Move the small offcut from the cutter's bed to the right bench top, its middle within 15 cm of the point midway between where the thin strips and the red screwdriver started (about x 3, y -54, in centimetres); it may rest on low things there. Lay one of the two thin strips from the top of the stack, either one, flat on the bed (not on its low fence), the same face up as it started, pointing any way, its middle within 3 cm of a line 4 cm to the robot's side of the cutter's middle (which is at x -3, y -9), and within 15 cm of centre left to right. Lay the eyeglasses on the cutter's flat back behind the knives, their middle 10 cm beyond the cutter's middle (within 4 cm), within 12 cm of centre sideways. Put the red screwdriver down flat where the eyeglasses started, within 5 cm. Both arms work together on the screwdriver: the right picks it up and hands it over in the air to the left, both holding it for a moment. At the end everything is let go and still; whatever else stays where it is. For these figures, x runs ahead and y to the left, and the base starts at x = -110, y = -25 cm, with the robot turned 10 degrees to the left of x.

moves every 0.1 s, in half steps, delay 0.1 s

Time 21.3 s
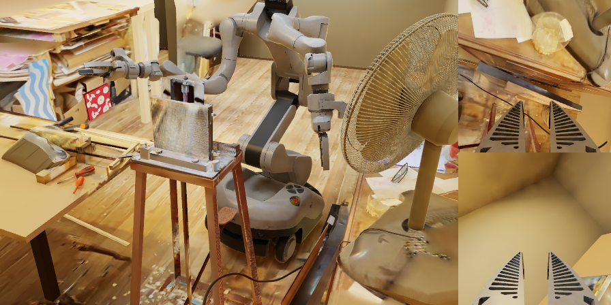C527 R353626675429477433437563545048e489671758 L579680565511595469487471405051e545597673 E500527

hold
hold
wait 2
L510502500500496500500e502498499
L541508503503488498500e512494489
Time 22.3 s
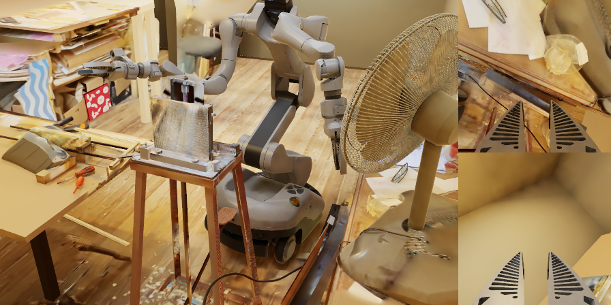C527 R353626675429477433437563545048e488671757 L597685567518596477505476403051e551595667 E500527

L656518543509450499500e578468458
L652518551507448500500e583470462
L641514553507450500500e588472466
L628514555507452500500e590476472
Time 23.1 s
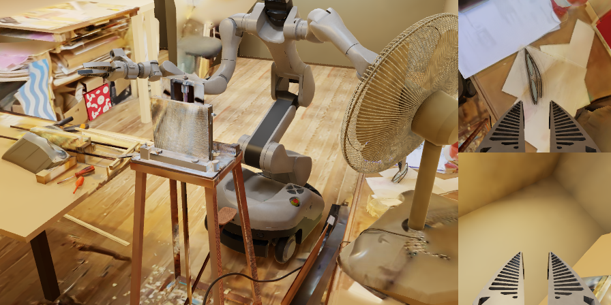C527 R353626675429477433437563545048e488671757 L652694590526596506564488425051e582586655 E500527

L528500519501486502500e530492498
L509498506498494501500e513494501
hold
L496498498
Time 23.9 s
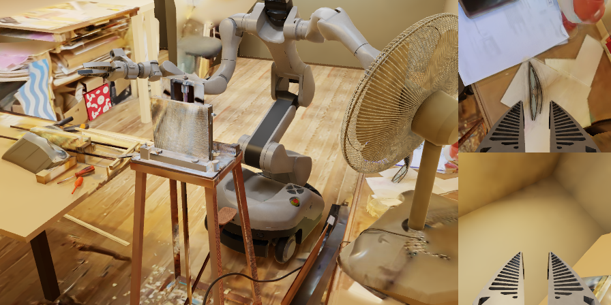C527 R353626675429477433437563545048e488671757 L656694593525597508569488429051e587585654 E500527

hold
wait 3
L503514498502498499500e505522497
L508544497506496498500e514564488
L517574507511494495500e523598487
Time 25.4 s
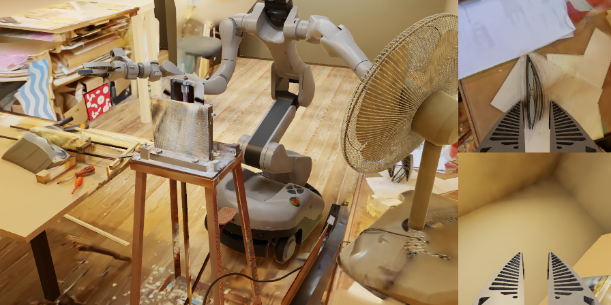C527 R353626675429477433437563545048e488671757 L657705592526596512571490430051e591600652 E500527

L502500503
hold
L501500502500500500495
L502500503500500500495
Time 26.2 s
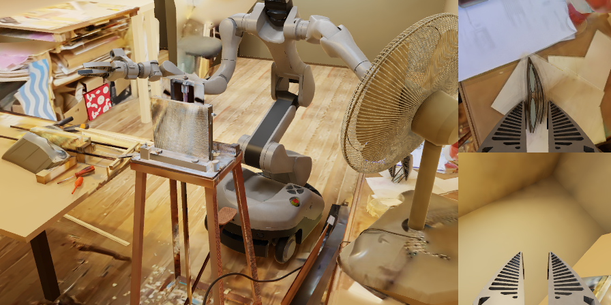C527 R353626675429477433437563545048e488671757 L658706593527596513571490430041e590600652 E500527

L499498498500500500495
L499500503500500500495
L499500503500500500495
L501500497500500500495
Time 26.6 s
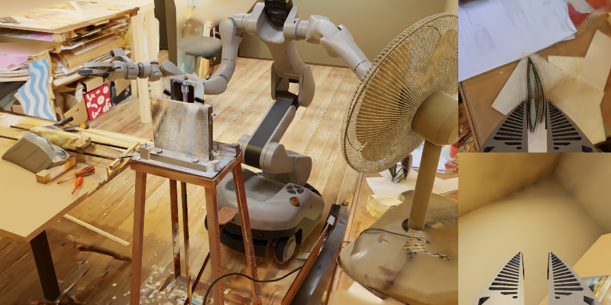C527 R353626675429477433437563545048e488671757 L658706593526596513571490430035e591600652 E500527

L499498496500500500495
L503502505500500500495
L503502505500500500495
L497500499500500500495
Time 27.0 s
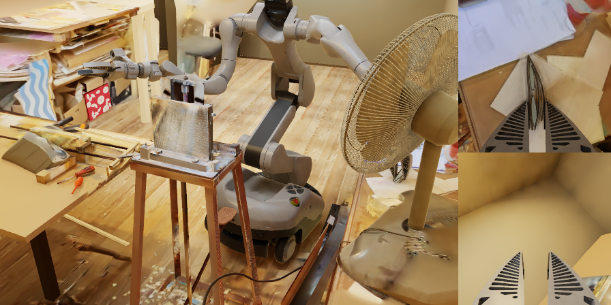C527 R353626675429477433437563545048e488671757 L658706593527595513571489430029e591600652 E500527

L496500498500500500495
L498502501500500500508
hold
hold
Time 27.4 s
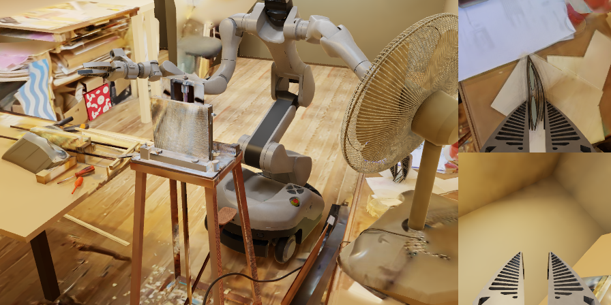C527 R353626675429477433437563545048e488671757 L658706593527595513571490430029e590600652 E500527

hold
L496496498e496490501
L491486501498504504500e485472503
L485468503495508506500e473448507
L482452498490510507500e464432511
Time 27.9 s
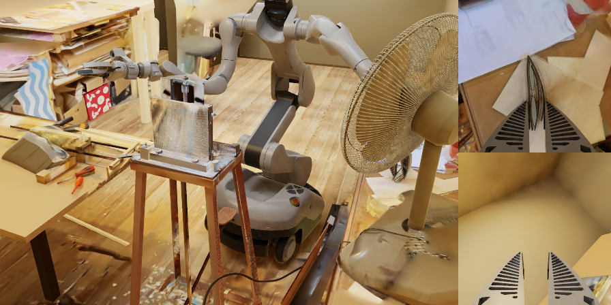C527 R353626675429477433437563545048e488671757 L658703594526596511569490429029e588596653 E500527

L481442494487508506500e463428513
L485442493485504506500e470436516
L488458494488502504500e479454512
L491478494494500502500e492478506
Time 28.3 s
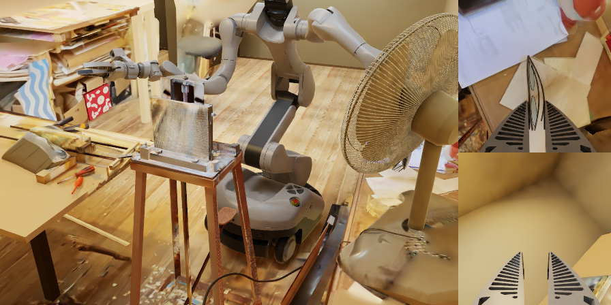C527 R353626675429477433437563545048e488671757 L656694593523597503567486427029e582585655 E500527

L495490493
L501494497
L501496497
L501496497
L501496497
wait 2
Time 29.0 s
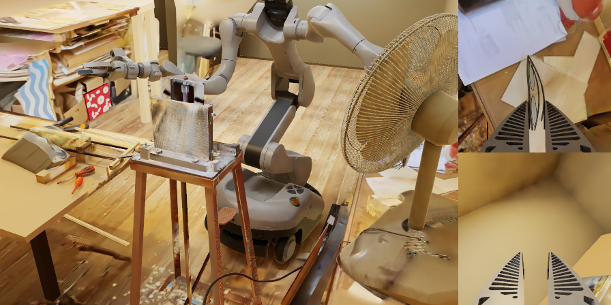C527 R353626675429477433437563545048e488671757 L655693593523597502567485427029e581584655 E500527

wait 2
L519496499502506492500e494510499
L566484493506522469500e468534500
L609468485512544443500e437572504
L608448462518564427500e413604514
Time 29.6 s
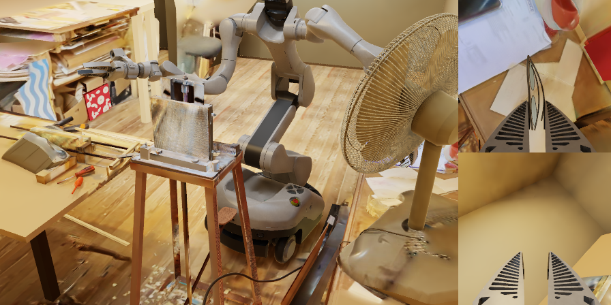C527 R353626675429477433437563545048e488671757 L668686589543590498552474419029e575591657 E500527

L559438435524580422500e400630531
L488452416532588430500e399644551
L420488419535586442500e410644567
L380526439535576456500e426630576
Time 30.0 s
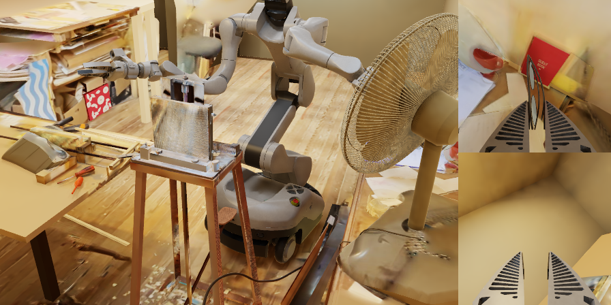C527 R353626675429477433437563545048e488671757 L670672571574561473484477404029e558612663 E500527

L378552468532560473500e447602571
L415552493524536486500e471564549
L467536508513514494500e488530525
L497516509505502497500
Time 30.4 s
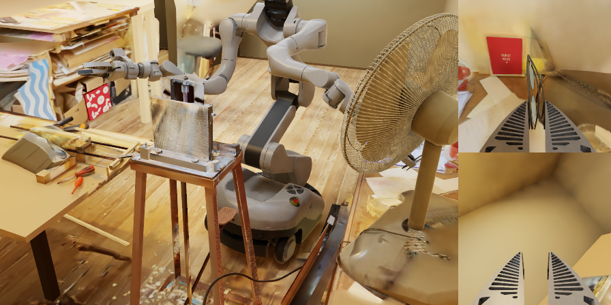C527 R353626675429477433437563545048e488671757 L652678566572557460455494411029e549627673 E500527

L507508510
L507508510
L505508511
L505508511
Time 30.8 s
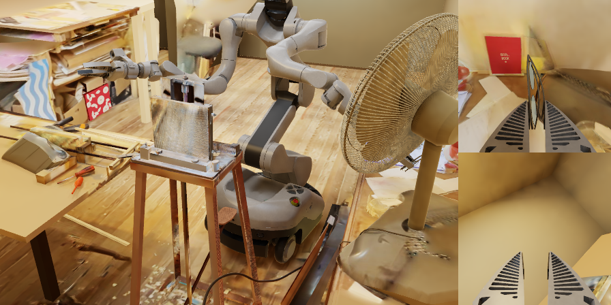C527 R353626675429477433437563545048e488671757 L652678566572556460455494411029e549628673 E500527

L506504508
L505502507
L502502503
hold
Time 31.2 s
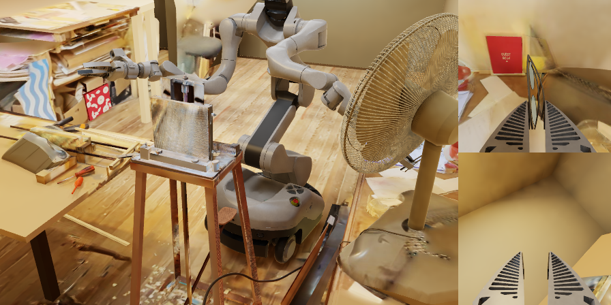C527 R353626675429477433437563545048e488671757 L652679567573556461455496411029e549628674 E500527

hold
L506496498501502497500e503506501
L521488495502506492500e508518502
L536478489503514483500e518538505
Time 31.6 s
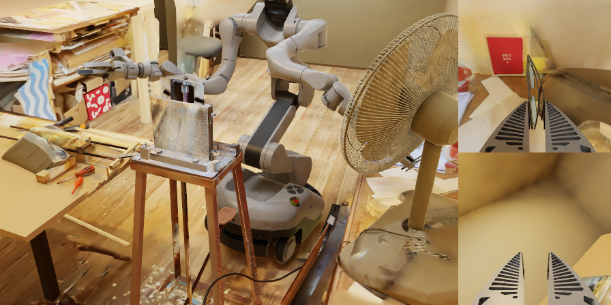C527 R353626675429477433437563545048e488671757 L654678566574554460453497412029e550631674 E500527

L549472490507520475500e527556508
L552470491512524472500e538572513
L543470492514528468500e547582519
L528476495519530465500e554590528
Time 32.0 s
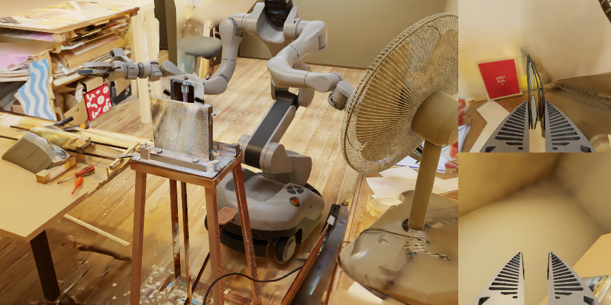C527 R353626675429477433437563545048e488671757 L663668562575542449439513422029e557643676 E500527

L506486498525534466500e559592537
L485502506529536468500e565592545
L464520515530534470500e566588554
L447542522531532471500e567582561
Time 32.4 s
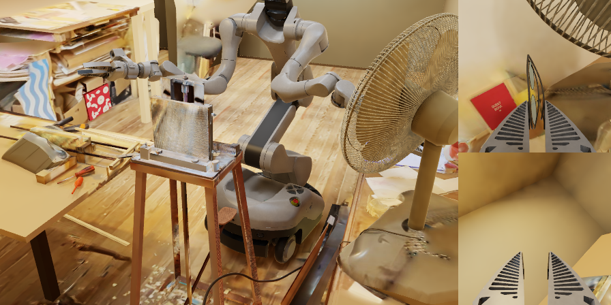C527 R353626675429477433437563545048e488671757 L659664561570534437429538441029e567658683 E500527

L433558529532532476500e567574565
L425572540531530481500e564564565
L427580548530526484500e560554566
L432582552528522488500e553542558
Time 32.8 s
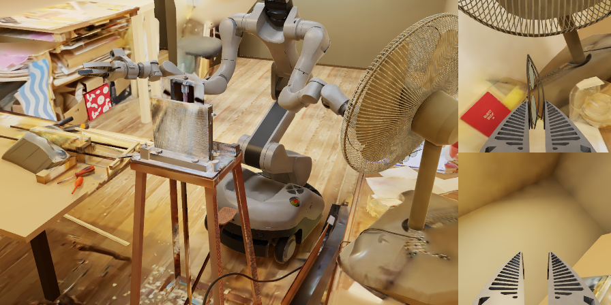C527 R353626675429477433437563545048e488671757 L640676567559538429426561472029e580672696 E500527

L442574550522518492500e544532552
L459560543517514496500e534524542
L477538530510508498500e523514526
L492516513e510506510
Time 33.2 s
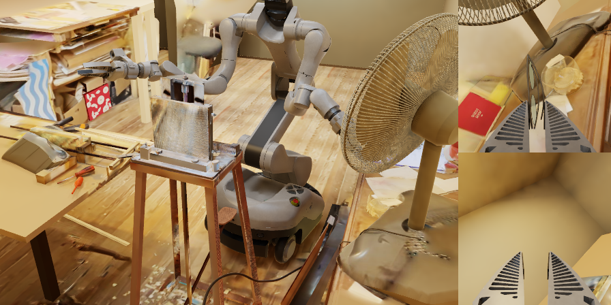C527 R353626675429477433437563545048e488671757 L631687574553544428426566486029e586677703 E500527

L498504504
hold
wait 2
L479494483498506501500e501498494
L423472439496522501500e500490476
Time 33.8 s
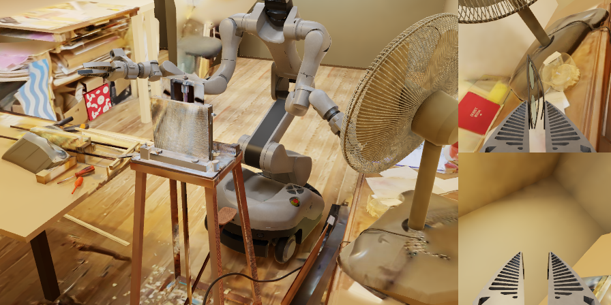C527 R353626675429477433437563545048e488671757 L629687574552544427427567488029e587677703 E500527

L342442381490544502500e500480451
L263402343485564503500e498466426
L204370343483578497500e500452408
L314408407488548496500e500466440
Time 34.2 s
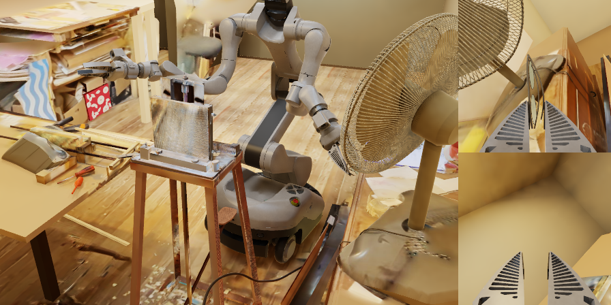C527 R353626675429477433437563545048e488671757 L592675551523540411426566511029e587673695 E500527

L300402429488552494500e502458436
L187382435486580488500e504434412
L289408461488556489500e503450437
L312420489489554484500e507442437
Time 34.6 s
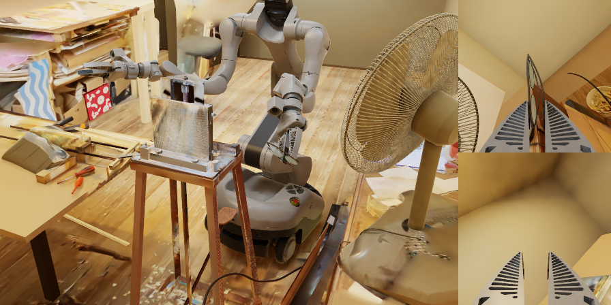C527 R352626675429477433437563546048e488671757 L538655537480531407443573537029e588661678 E500527

L232434521493578473500e511414417
L241444543492584464500e515390409
L318474553495574462500e523386421
L390504552500562461500e525388434
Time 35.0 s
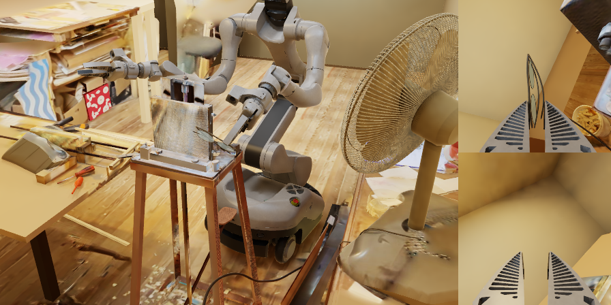C527 R353626675429477433437563545048e488671757 L486651548440540431490582556029e591645665 E500527

L454518542503550462500e528392446
L502520528504540468500e530402460
L534514513506530474500e531414471
L547508504505520479500e525430480
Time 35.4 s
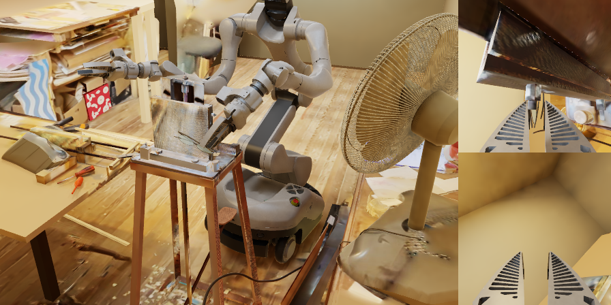C527 R353626675429477433437563545048e488671757 L481659557433557452525577558029e595629656 E500527

L545496498503512486500e521448488
L531492496503508493500e514466493
L514488495e505482497
L502486499
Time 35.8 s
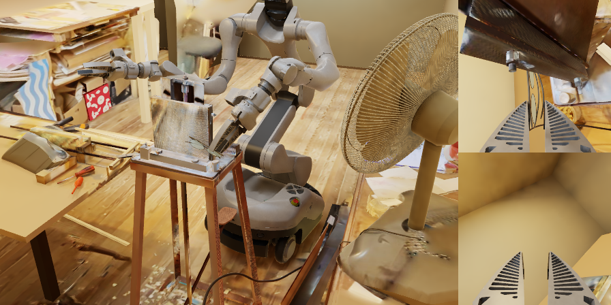C527 R353626675429477433437563545048e488671757 L488662557435565460537573557029e599620654 E500527

L497488502
L497488502
L497490502
L498490501
L498492501
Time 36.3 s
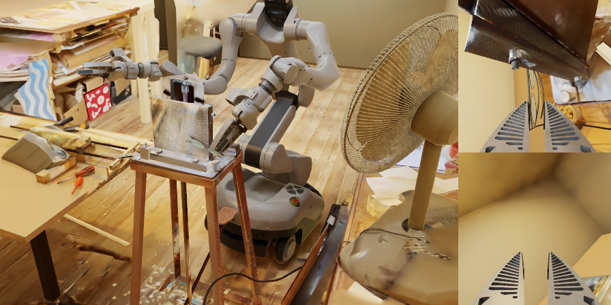C527 R353626675429477433437563545048e488671757 L488661557435565460537573558029e599619654 E500527

L498494501
hold
hold
hold
